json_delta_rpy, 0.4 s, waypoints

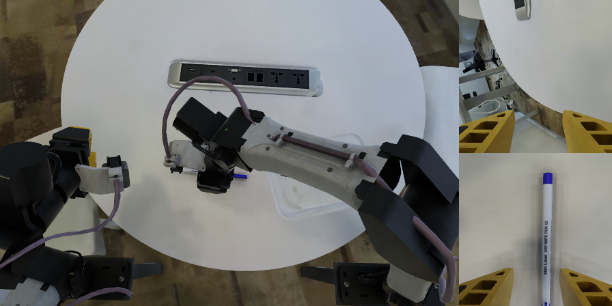R 216 54 37, -2 25 -97, 99 -9 -4, 38. L 233 273 151, 79 -7 -61, -60 8 -80, 40. Camera 40 9 710, 31 1 -95, 2 -100 0

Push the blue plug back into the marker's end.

{"right": {"position": {"x": 9.9, "y": 13.6, "z": 66.5}, "rotation": {"roll": 4.5, "pitch": -3.1, "yaw": -0.3}, "grip": 0.43}, "left": {"position": {"x": 0.0, "y": 0.0, "z": 0.5}, "rotation": {"roll": 0.0, "pitch": -0.2, "yaw": 0.2}, "grip": 0.43}}
